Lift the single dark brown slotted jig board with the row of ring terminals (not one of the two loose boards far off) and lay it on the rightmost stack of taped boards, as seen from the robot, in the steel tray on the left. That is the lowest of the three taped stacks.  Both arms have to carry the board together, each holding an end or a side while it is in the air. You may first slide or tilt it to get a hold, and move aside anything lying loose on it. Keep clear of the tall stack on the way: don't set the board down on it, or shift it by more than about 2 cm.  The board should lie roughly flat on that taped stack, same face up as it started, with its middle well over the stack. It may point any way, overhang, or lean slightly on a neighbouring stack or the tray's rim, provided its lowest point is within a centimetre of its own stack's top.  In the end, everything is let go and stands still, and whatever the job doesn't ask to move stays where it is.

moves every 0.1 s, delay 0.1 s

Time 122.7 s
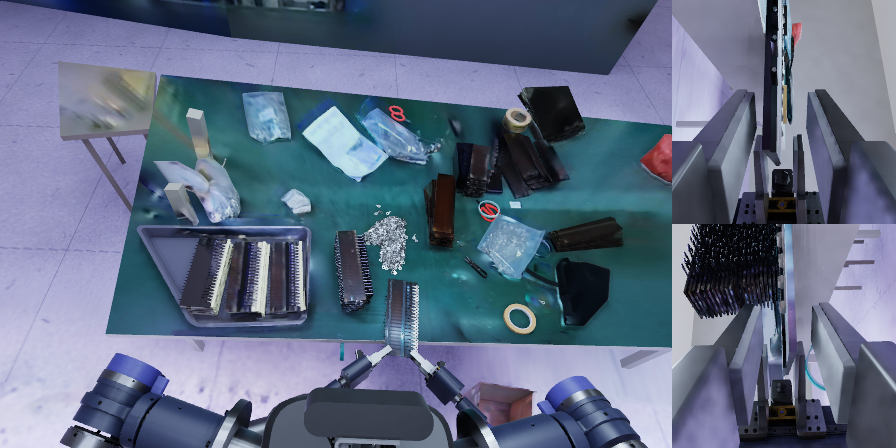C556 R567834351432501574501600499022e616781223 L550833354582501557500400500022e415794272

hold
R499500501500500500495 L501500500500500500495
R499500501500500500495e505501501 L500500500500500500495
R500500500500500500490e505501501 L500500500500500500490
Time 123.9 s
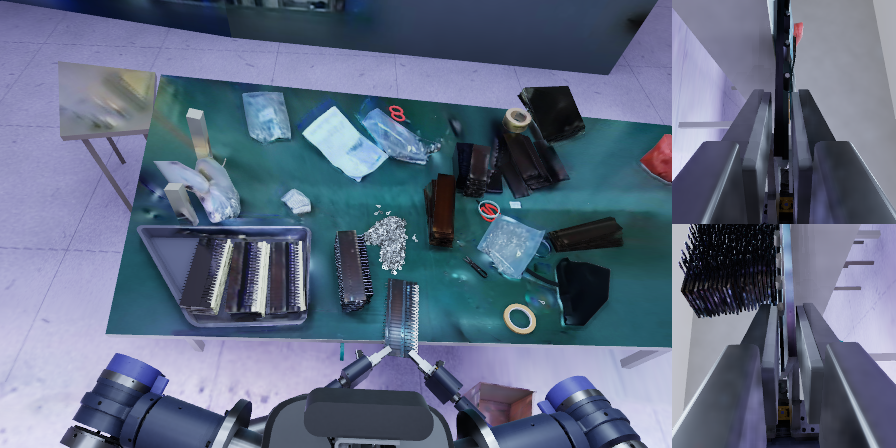C556 R566834351432501573502600500008e617781223 L550834354582501557501400499008e415795273

hold
hold
R500494501 L500494501
R500488503 L500488502
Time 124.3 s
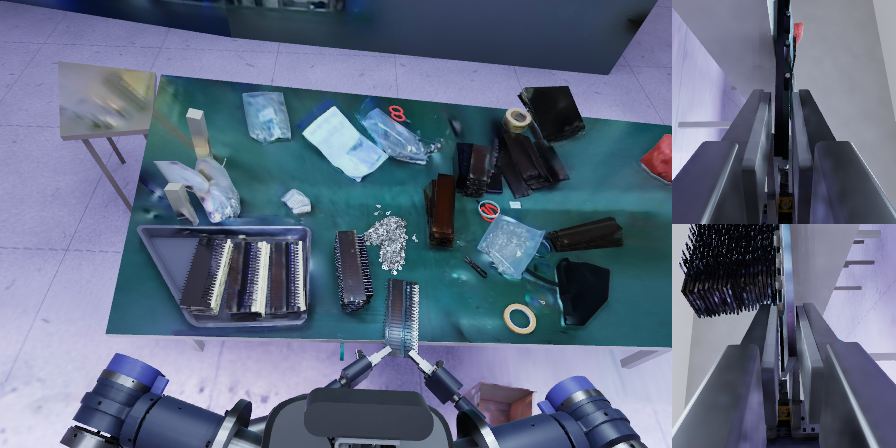C556 R566833351432501573501600500008e617781223 L550833354582501557501400499008e414795272

R499486503 L499486503
R499487502 L499486503
R500487502 L500486503
R500486502 L500486503e495500499
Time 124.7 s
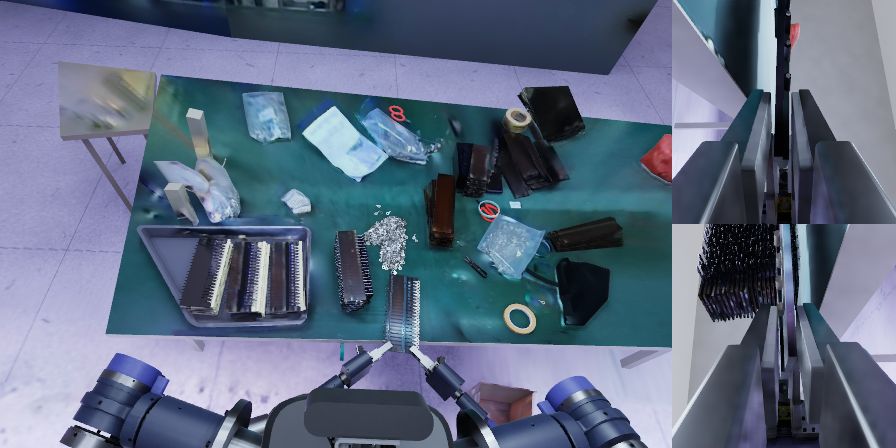C556 R566827353432501574501600500008e618780221 L550826356582500557501400499008e414794270

R499489502 L499489502e495501501
R499490503 L499489503
R499488504 L499488504
R499487505 L499487505
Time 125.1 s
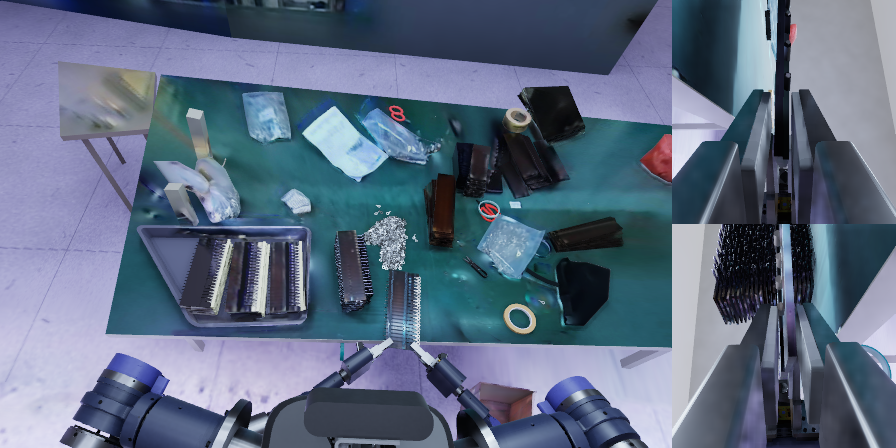C556 R566822355432501574501600500008e619779220 L550821357582500557501400499008e413794269

R499488505 L499487505
R499488505 L499486505
R499487505 L499486505
R500490504 L499490504
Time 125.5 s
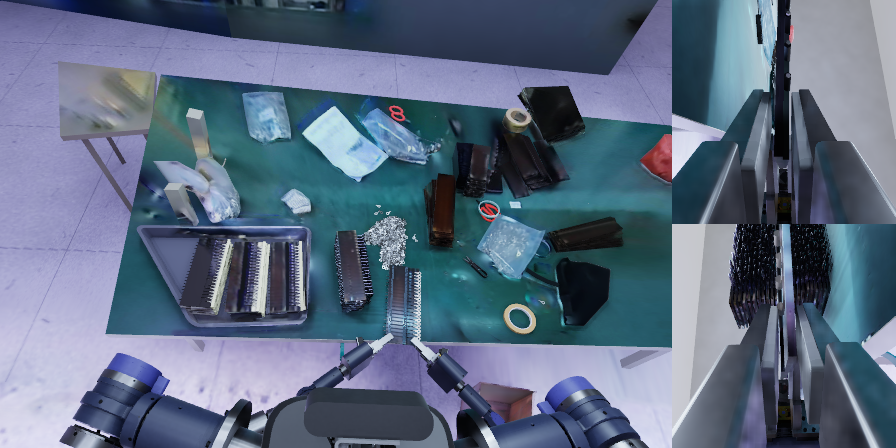C556 R566816357432500573501600500008e620779220 L550816359582500557501400499008e413794267

R500490503 L500490504
R499488504 L500488504
R499487505 L499486505e501500498
R499488505 L499487505e501500498
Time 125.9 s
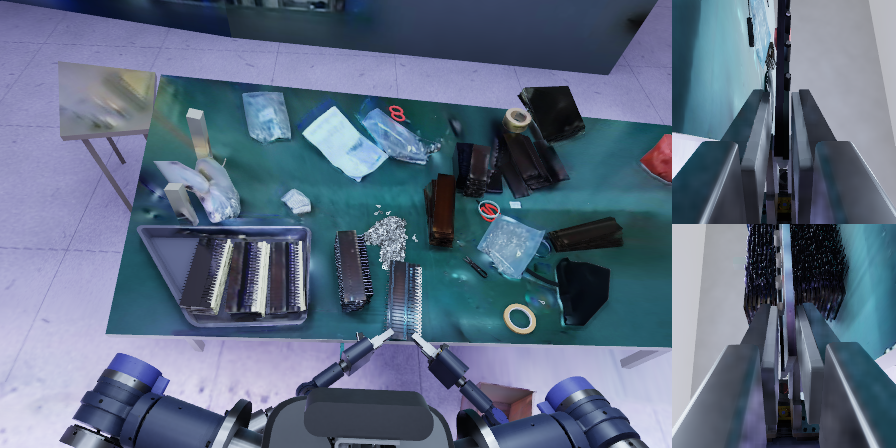C556 R566811359432501573501600500008e622779219 L549811361582500557501400499008e414794266

R499488505 L499487505
R499487505 L499487505
R499490504 L499489504
R500496502 L500495502
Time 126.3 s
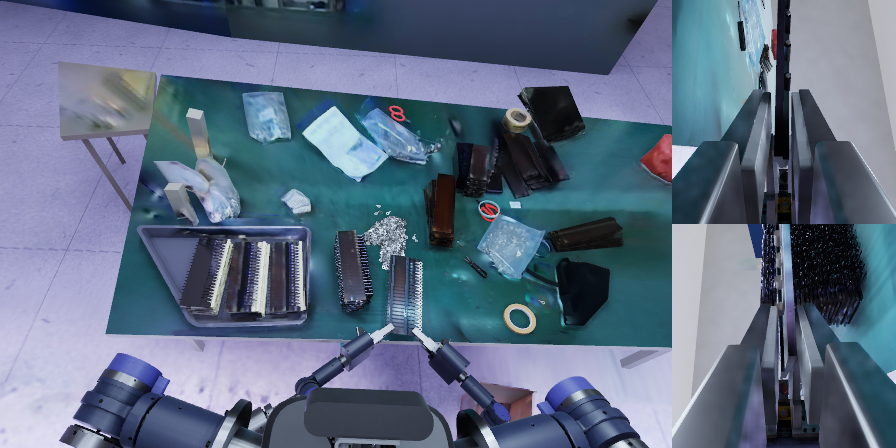C556 R565806361432501574501600500008e623779220 L549806363582500557501400499008e415793264

hold
hold
hold
R499495502 L499494503
R499489505 L499489505
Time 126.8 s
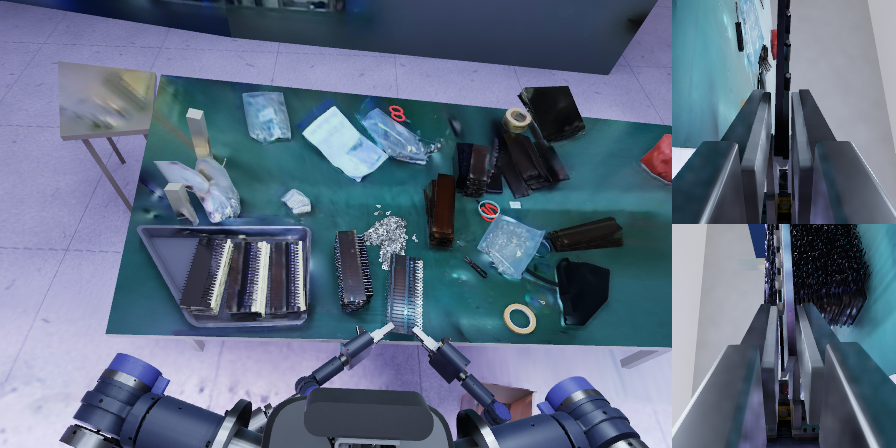C556 R565805361432501574501600500008e624779220 L549805363582501557501400499008e417793263

R499487506 L499487506
R499488506 L499487507
R499488507 L499486507
R499487507 L499486506
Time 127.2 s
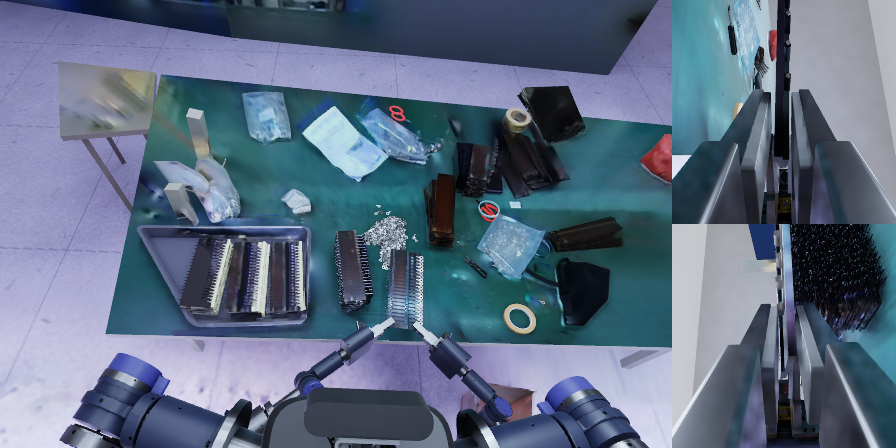C556 R565800364432501574501600500008e626779221 L549800366582501557501400499008e419792261

R499488506 L498488506
R494492504 L494491505
R488494503500499499500 L489494503
R487495504 L487495503
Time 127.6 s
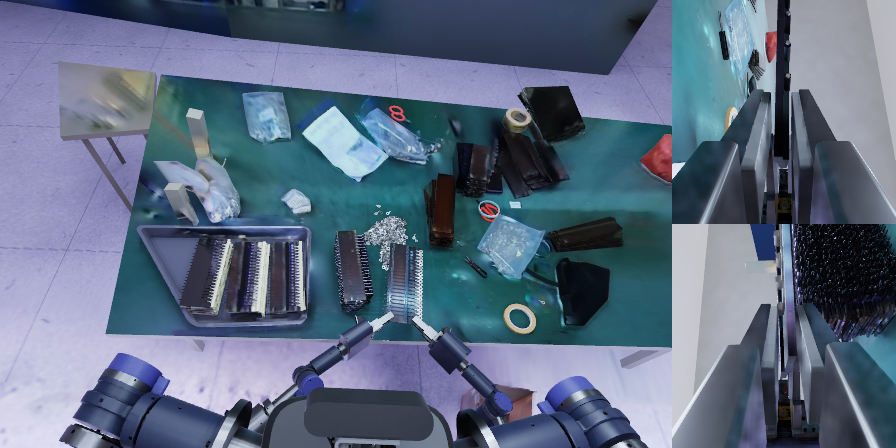C556 R563796366432501573501600500008e627780222 L546795368582500557501400499008e420792260

R487495504e492504505 L487495503500499500500
R487495503500499500500e491504505 L487496503
R487495503 L487496503
R487497502501499500500 L487497501500499500500
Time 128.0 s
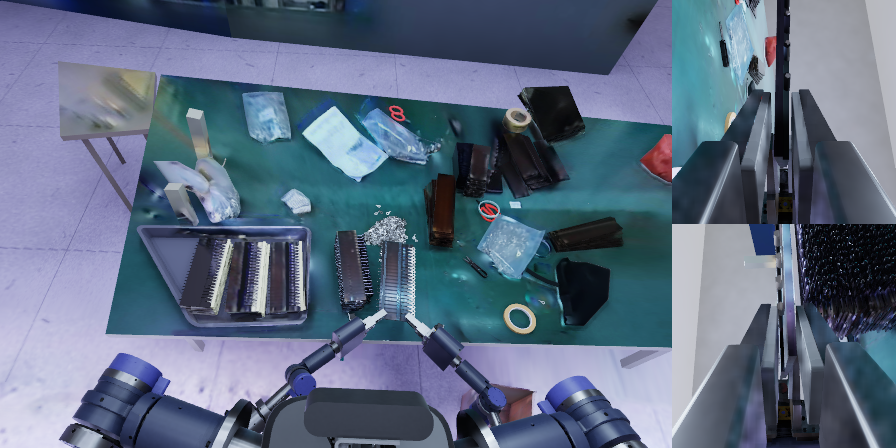C556 R557794367431501573501600499008e625782224 L541794369581501558501400499008e418792258

R486499502 L486499500
R486500501500499500500 L486500501500498500500
R486500501 L486501501
R486500501500498500500 L486500500e484502501
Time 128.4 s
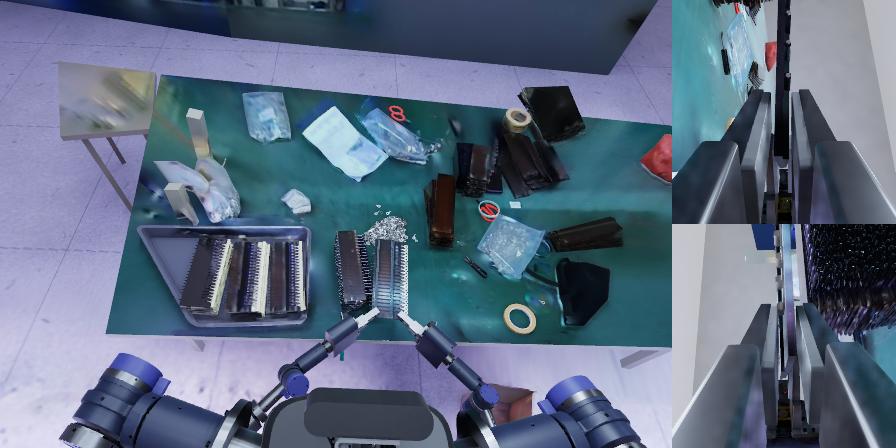C556 R552794368430501572501600500008e622783226 L535793370580501560501400499008e414792257

R485500501 L485500500e483502501
R489500501e491502503 L489500500
R489500501 L489500501500499500500
R487500501 L487500501
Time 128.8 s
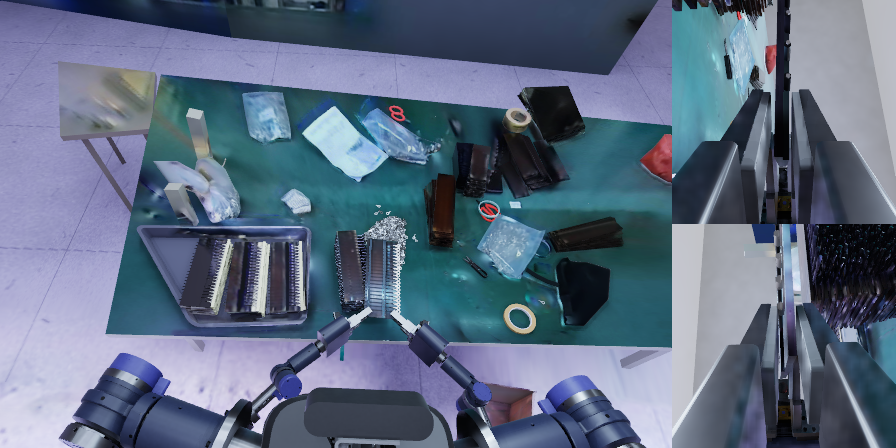C556 R546794369429501571501600500008e620784228 L530793370580501560501400499008e409792256

R486500501500499500500 L486500500500498500500
R486500502 L485500500
R485500502500498500500 L485500501e485501500
R486499502 L486500501
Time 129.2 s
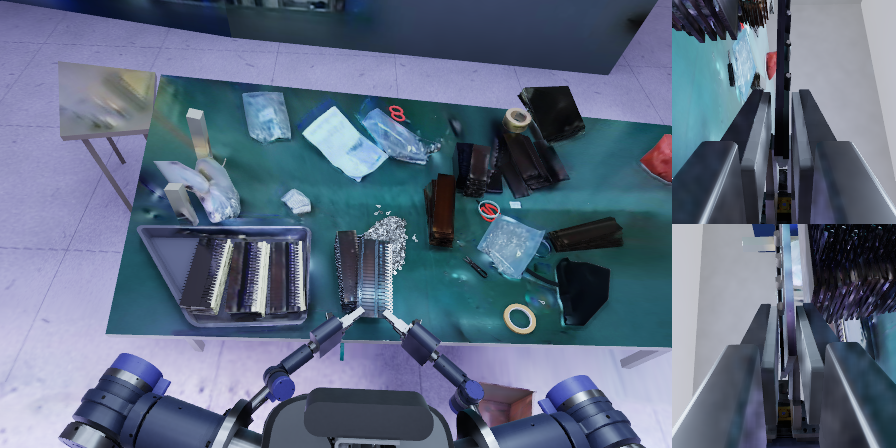C556 R540794369428501569501600499008e617785229 L524794371579501562501400500008e405792254

R490499501 L490500500500499500500
R490500501 L489500500
R487500501500499499500 L487500501
R486500501 L486500501500499500500
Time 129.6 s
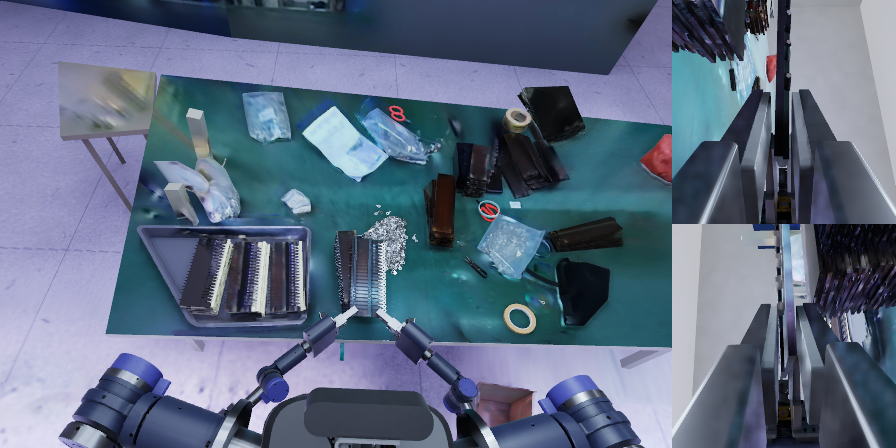C556 R535794370427501569501600499008e615786231 L519793371578501562501400500008e401792254

R486500501501499500500 L486500500
R485500501 L486500500500499500500
R485500502e500504508 L485500501500498500500
R489500501500499500500e505504508 L489500501
